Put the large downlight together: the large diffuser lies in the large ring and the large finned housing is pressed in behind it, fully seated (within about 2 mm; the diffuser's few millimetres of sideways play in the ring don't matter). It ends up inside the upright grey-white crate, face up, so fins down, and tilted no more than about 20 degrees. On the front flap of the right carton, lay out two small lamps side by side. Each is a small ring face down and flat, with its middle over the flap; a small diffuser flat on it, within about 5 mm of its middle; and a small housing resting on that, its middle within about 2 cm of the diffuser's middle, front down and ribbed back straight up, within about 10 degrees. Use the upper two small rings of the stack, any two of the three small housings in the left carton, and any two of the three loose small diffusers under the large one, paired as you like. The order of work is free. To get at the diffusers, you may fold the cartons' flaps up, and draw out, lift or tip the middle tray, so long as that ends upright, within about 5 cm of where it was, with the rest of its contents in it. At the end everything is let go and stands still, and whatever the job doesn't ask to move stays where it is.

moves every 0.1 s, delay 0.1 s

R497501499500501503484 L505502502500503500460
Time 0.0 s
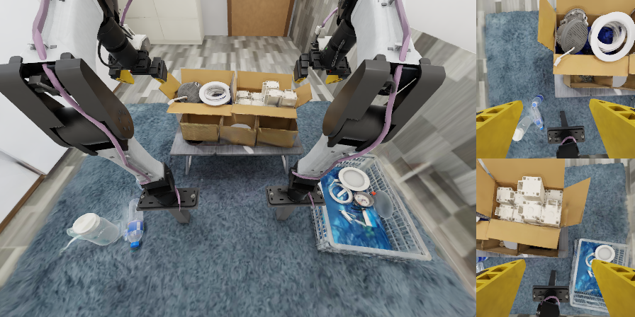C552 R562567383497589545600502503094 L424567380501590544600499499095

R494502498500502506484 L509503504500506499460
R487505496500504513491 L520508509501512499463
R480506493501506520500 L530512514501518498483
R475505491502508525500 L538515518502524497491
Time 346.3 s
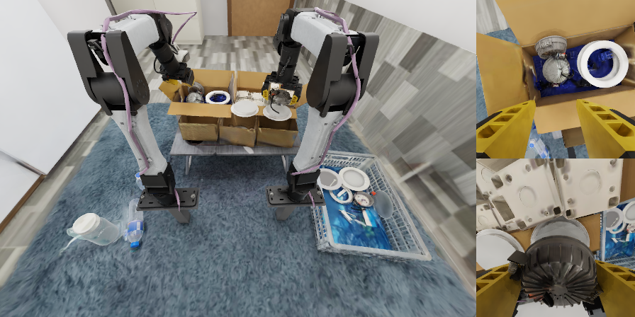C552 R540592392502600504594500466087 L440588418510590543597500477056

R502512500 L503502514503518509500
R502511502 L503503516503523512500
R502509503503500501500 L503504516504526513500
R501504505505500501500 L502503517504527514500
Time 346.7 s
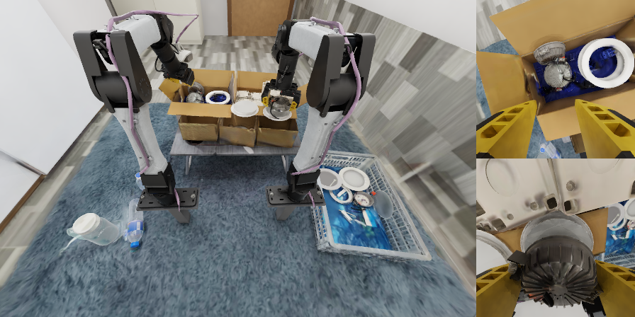C552 R540598390502600499594498465087 L440589422510589544593507463054

R501500506505500501500 L502503517504528514500
R500498505505500501500 L503502517504528515500
R501497505505500500500 L503503516504529515500
R501497504505500500500 L504504515504529515500
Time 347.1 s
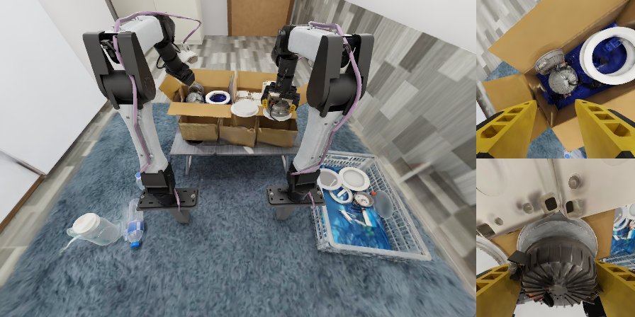C552 R540600390502600499594498465087 L440590428510589545579520443054

R501496504505500500500 L504504515504529515500
R501496503504500500500 L504505516504529515500
R501496503504500500500 L505504516504529515500
R501496503504500500500 L505504516504529515500
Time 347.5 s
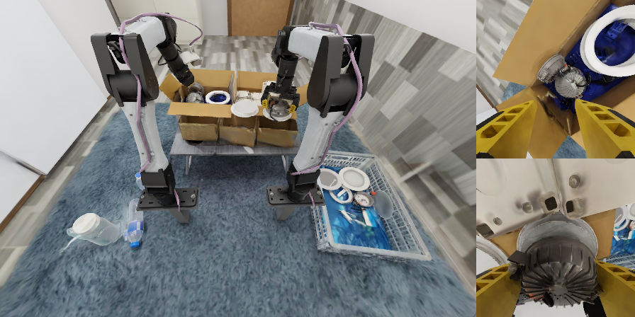C552 R540601390502600500594498465087 L440591433510588545559531426054

R501496503504500500500 L506504516503529515500
R501496503504500500500 L505505515503529515500
R501496503504500500500 L505506513502528514500
R501496503504500500500 L505507506500522511500
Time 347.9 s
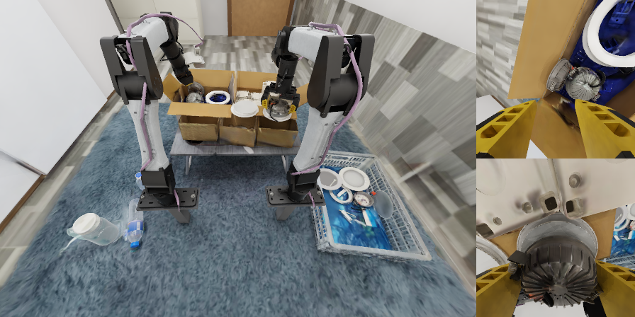C552 R540601390502600500594498465087 L441591440510587548534542416054

R501495503504500500500 L505507505500519509500
R501495503504500500500 L505506504500518508500
R501495503503500500500 L506506505500518508500
R501496503503500500500 L506506506500517508500
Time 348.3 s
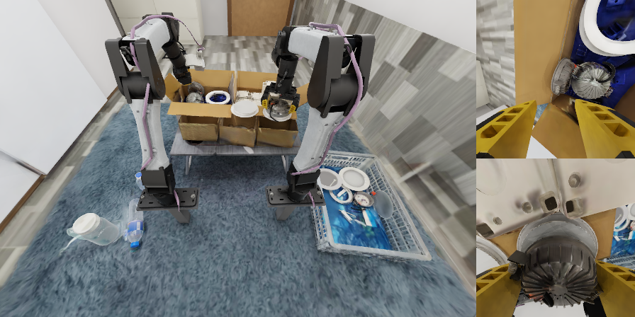C552 R540601390502600500594499465087 L441592443510587548514546413054

R501495503503500500500 L506507505499517508500
R501495503503500500500 L506508503498515506500
R501495503503500500500 L506507501498513505500
R501495503503500500500 L506507498498509503500
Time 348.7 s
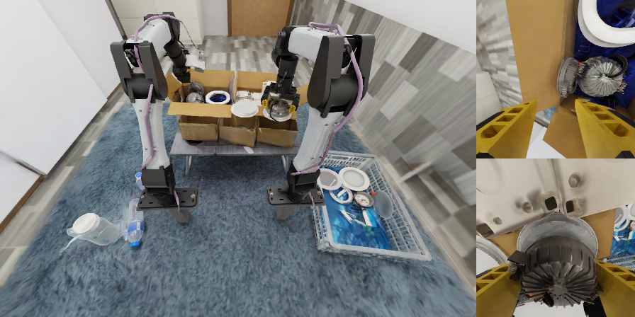C552 R540601390502600500594499465087 L441592446510587548500549413054

R501495503503500500500 L506507496497506502500
R501496503503500500500 L506506496497504501500
R501496502 L506506496497504500500
R501496501 L505506497498503500500
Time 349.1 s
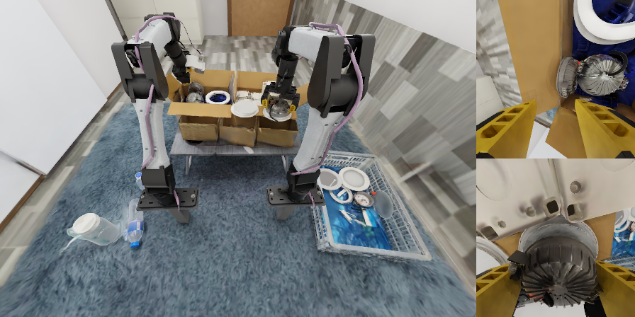C552 R540601391501600502594499465087 L442592446511587548495549413054

R501496500 L505506497498503500500
R501496499 L505506497498503500500
R501497499 L505506497498503500500
R501496499 L505506497498503500500
R501497499 L505506497497502500500
R501497499 L505506497498502500500
R501496499 L505506497498502500500
R501496499 L505506497498502500500
R501496499 L505506497498502500500
R501497499 L505506497498502500500
R501497499 L504506497498502500500
R501497499 L503505497
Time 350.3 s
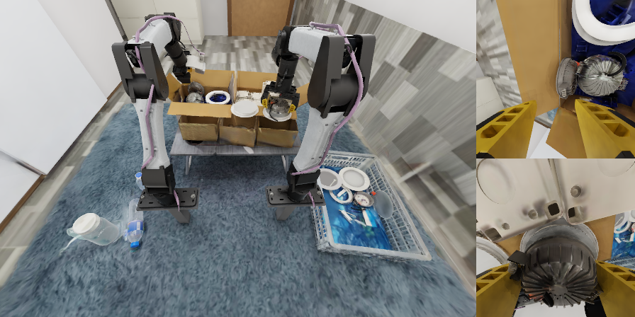C552 R540600391501600503594500465087 L442593446511587547494548413054

R501497499 L501504498
R501497499 L501502499
R501497499 L501502499
R501498499
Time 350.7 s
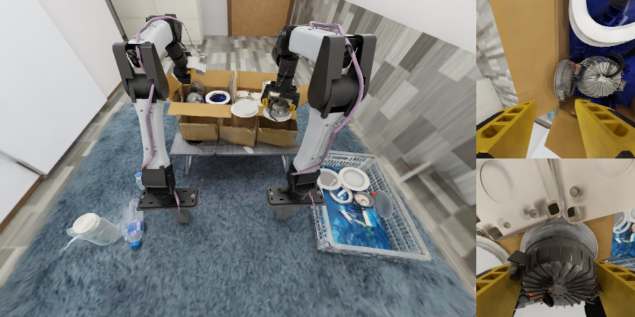C552 R540600391501600503594500465087 L443593445511588547493547412054

hold
hold
hold
R501500500500500499514 L502505499497500499500
R501500500500500499508 L503508499495500500500
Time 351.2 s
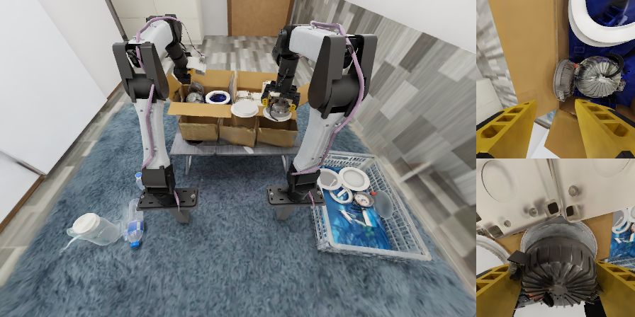C552 R540600391501600503594500465088 L443594445511588546493547412054

R501500500500500500506 L505515499492499500500
L507520499491498500500
R500498500 L505521499492498500500
R500496500 L502519500494497500500
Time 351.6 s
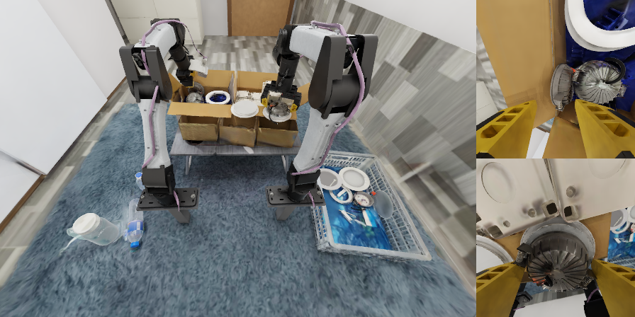C552 R541599391501600504594500465094 L445598446512590541492542410054

R499491500501499500500 L499513502497497500500
R499486501 L498509504499497500500
R499483501502500500500 L498507504
R499482500502500500500 L498507503
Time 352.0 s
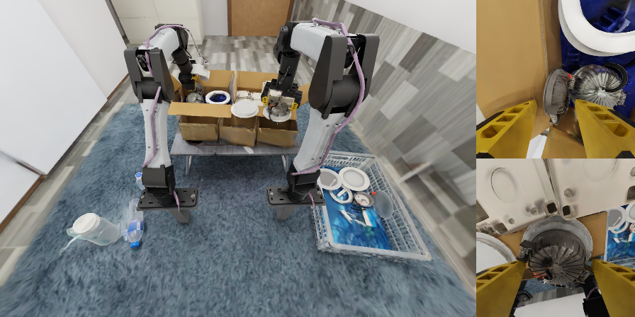C552 R541597391501600504594500465094 L446602446512592538492539408054

R499484498502500500500 L498509502
R499487497 L498508501
R499491498 L498507501
R499492499501500500500 L498508501
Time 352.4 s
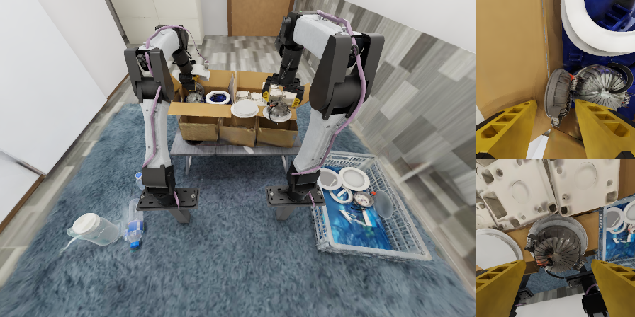C552 R541592391501600507594501465094 L446603447512591539492540409054

R499492500 L498509501498498501500
R499490500502500500500 L498509501
R499490501 L498507500
R499493501 L498507500
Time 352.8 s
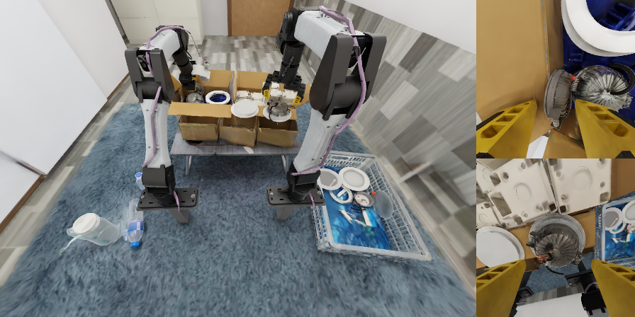C552 R541590390501600507594502465094 L446603447512591539493540408054

R499496501 L498507500
R498499501 L498507500
R498499502 L498507500
R498499502 L498506500
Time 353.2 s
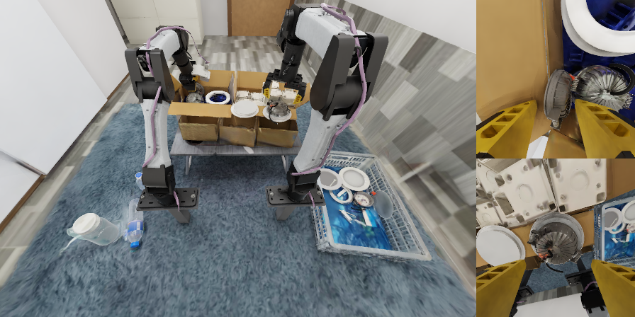C552 R541589390501600508594502465094 L446604447512591539493540408054

R498499502 L498506500
R498499502 L498506500
R498499503 L498506500
R498499503 L498506500
R499499502 L498506500
R499500502 L498506500
R499500502 L498506500
R499500502 L498505500
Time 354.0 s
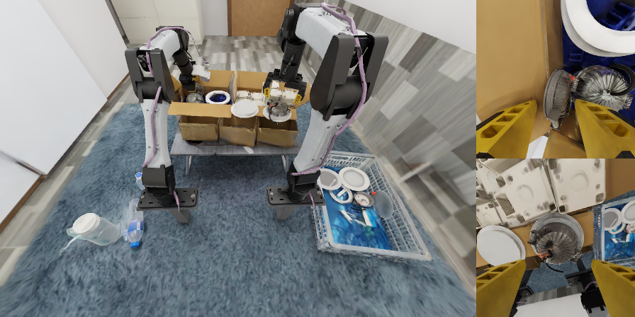C552 R541588390501600508594502465094 L446604447512592538493539408054

R499500502 L498504500
R499500502 L498504500
R499500502 L498503500
L498503500
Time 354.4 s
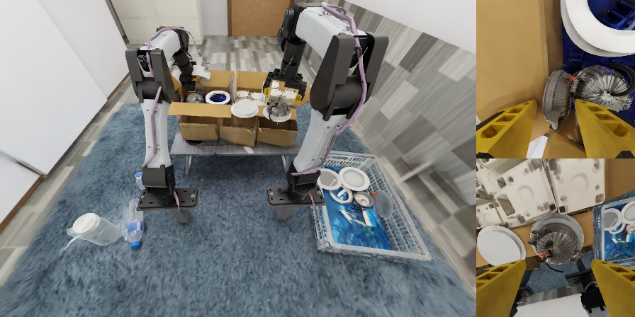C552 R541588390501600509594502465094 L446604447511592538493539408054

L498503500
L498503500
L498503500
L499503500
L498503500
L498503500
L498503500
L498503500
L498505500499499500460
L499506499499499500460
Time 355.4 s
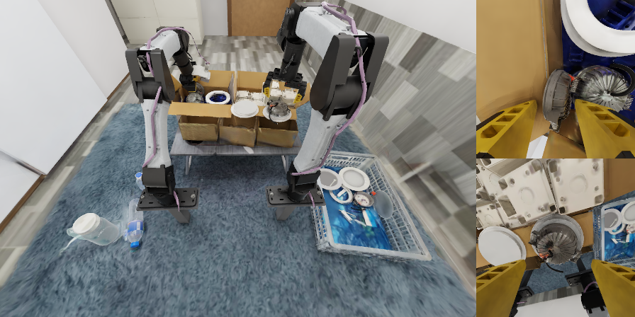C552 R541588390501600509594502465094 L446604447511592538493539408044

L498505499500499500466
L499504500500499500469
L498503499500499500469
L499503498499500500469
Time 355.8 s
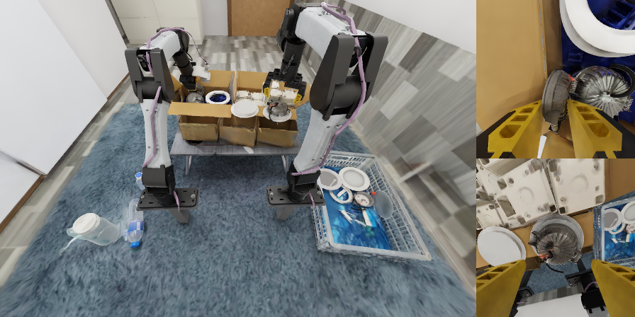C552 R541588390501600508594502465094 L446605447511592538494539408032

L499502494
L498500491
L498500491
L498499489
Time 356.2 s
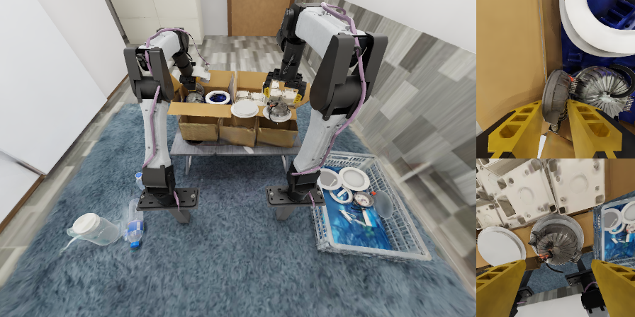C552 R541588390501600508594502465094 L446605446511591539494540409032

L498498487
L498497485
L498496485
L498495483497500501490
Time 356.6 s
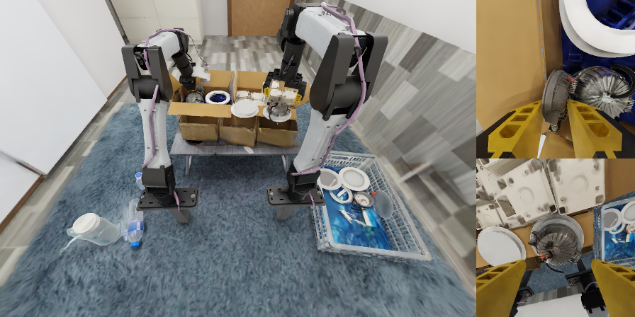C552 R541588390501600508594502465094 L446605446511591541494542409032

L498495483497500501490
L498495484496500501490
L499495485496500500490
L499495485496501500490
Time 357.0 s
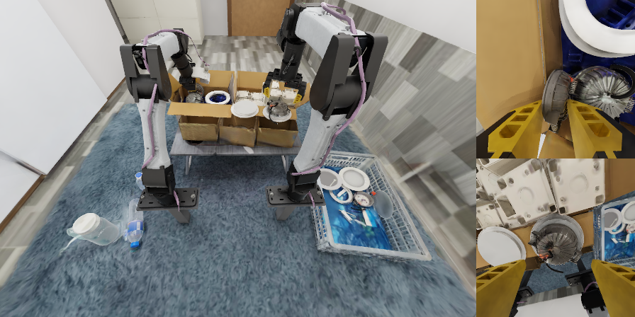C552 R541588390501600508594502465094 L445605446511590542495542410032

L499495485496501500490
L499495485496501500490
L499495485496501500490
L499495485496501500490
R500496497503500501500 L499490486497501500490
R500491494506500501500 L499485487
R499481487513499502500 L500473490500501500490
R499472480518499503500 L500461493502501500490
R496472480523496502500 L503449495505500498490
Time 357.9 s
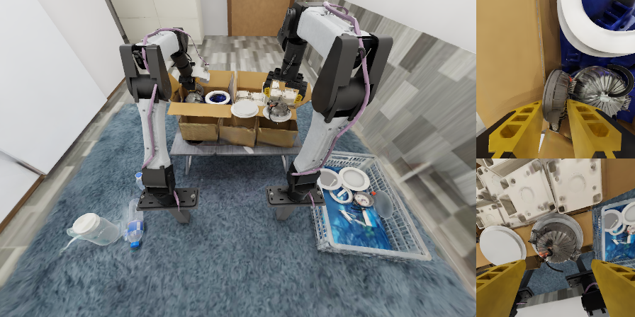C552 R541586389500599513594504465094 L445603444511591540495541409031

R493477486525493501500 L505442498508498497471
R493490495518494500500 L505453499508498497472
R492496503516493499500 L509455492507497494472
R492499507517492498500 L512455484507495492490
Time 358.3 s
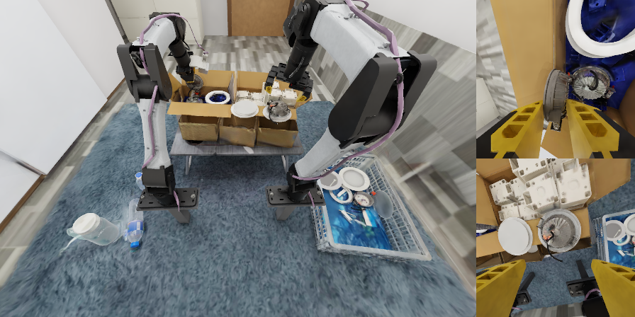C552 R540579382498594533595512471094 L446593443511590543497543410029

R491500505517491497500 L513449480507494491490
R492494504519490498500 L517445469506494490490
R492491506520490498500 L519443462505493489490
R491493506520490498500 L520450454503493488490
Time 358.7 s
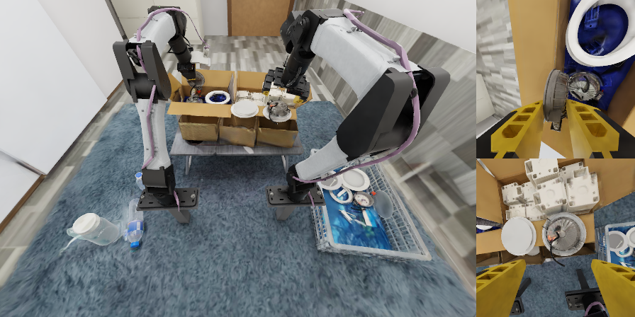C552 R537581381497590544597513480094 L449587439513589544504543410029

R493494506516492498500 L514460465503494490490
R493494507516493498500 L514464465502494491490
R492493507517492498500 L514466465501493490490
R491495505519491498500 L517466457499493490490
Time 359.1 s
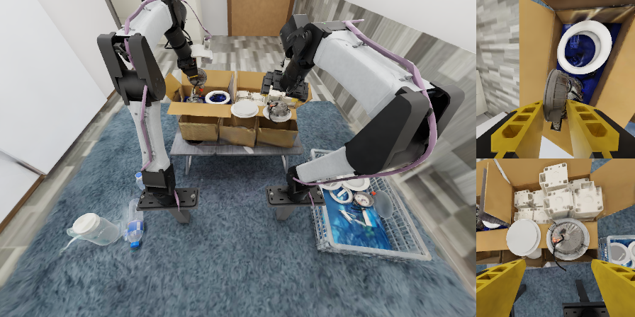C552 R536581381495583555599513489094 L454580429517589543513541410029

R493493505516493499500 L514466463501495491490
R493490506517493499500 L514463462502494491490
R491490507518492499500 L514465459501493490490
R490493505519491498500 L516466454499493489490
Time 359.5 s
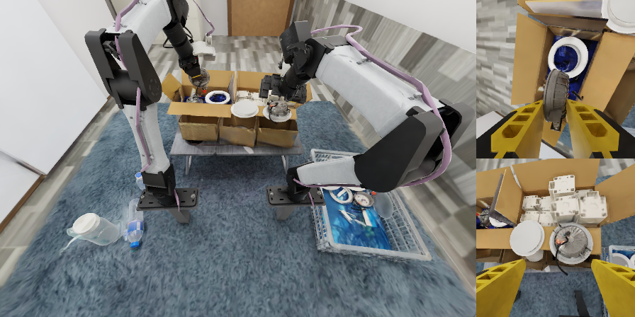C552 R534581381492576564599512498094 L458576419519589541521537409029

R492492504517492499500 L514469462500495491490
R492489506518492499500 L514469461500494490490
R491489506519492499500 L515471459499493490490
R489491505520491499500 L517471453498492489490
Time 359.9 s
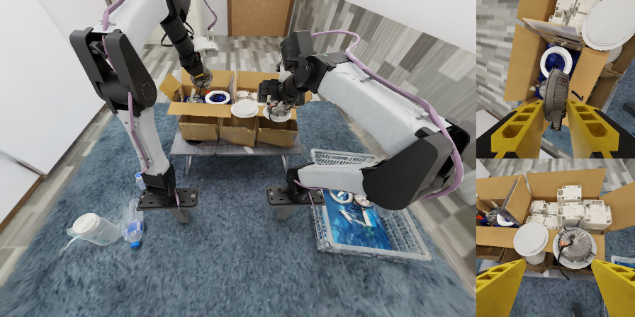C552 R532581380488568572599510506094 L463571409523589539529532410029

R491490505517493499500 L513473463500494490490
R490488505520492499500 L517476465499491488490
R487487505524489499500 L522480466497488486490
R485488502527487498500 L526486471497486484490
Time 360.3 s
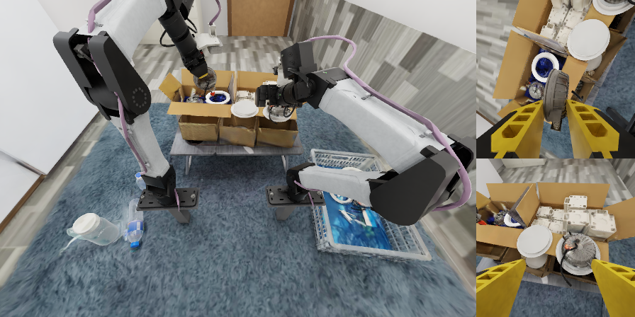C552 R530582380484559579599506515094 L468567399526589537538526411029

R484485502529486498500 L528488476498486484490
R483480503531486499500 L522487485500486485490
R482480503532485499500 L518484492502487486490
R481478502532485499500 L514482496504490488490
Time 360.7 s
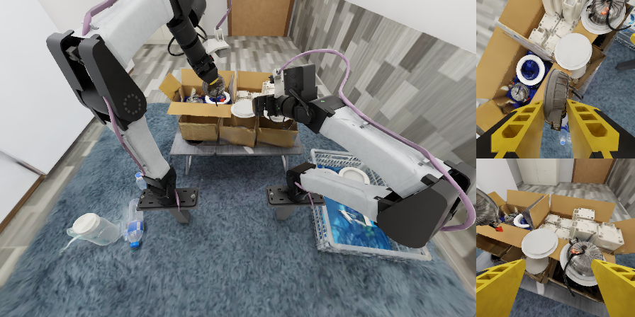C552 R527583379476541588596498528094 L476570392530589533550514415029

R479476500532483499500 L511482496504492489490
R478476499532482499500 L508480496505494491490
R478475496533482500500 L507480496506496492490
R479474495534482500500 L504479496506498493490
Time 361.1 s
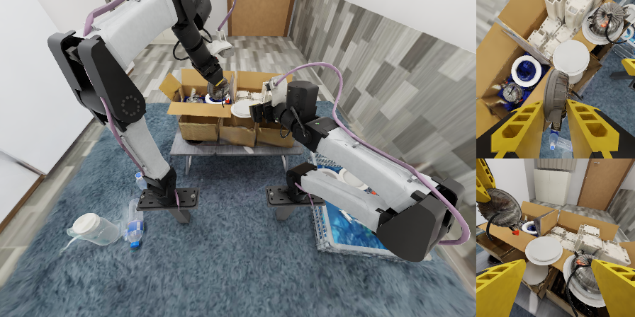C552 R523583379465522591591487539094 L480571391532589533558509419029

R480473493534482500500 L502479496507499494490
R481471492535482500500 L501479496507500495490
R480470490535482500500 L501479496507500495490
R480472488535482500500 L500479496507500495490
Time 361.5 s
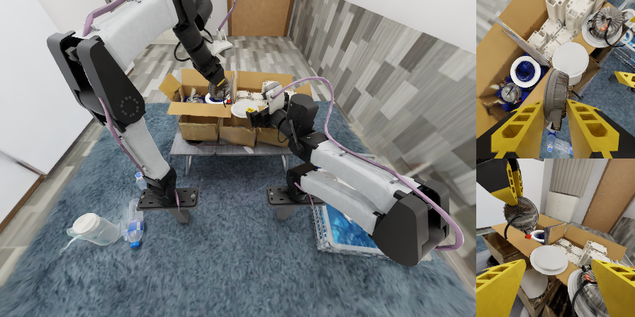C552 R518583379452503588584474547094 L480571391533588534559509420029

R481472486536482499500 L500480496506500495490
R476469488534483500500 L500479496506501496490
R470465489533485501500 L500479496506501496490
R464461492529488503500 L500479496507501496490
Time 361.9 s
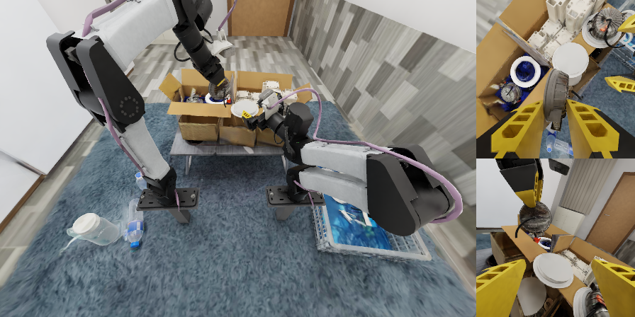C552 R512585381440490579576462553094 L481571391533588534560508420029

R464459492525492504500 L500479496507501496490
R473456495522496506500 L500479496506501496490
R482453499520500507500 L500479496506501496490
R488465502514502506500 L500479496507501496490
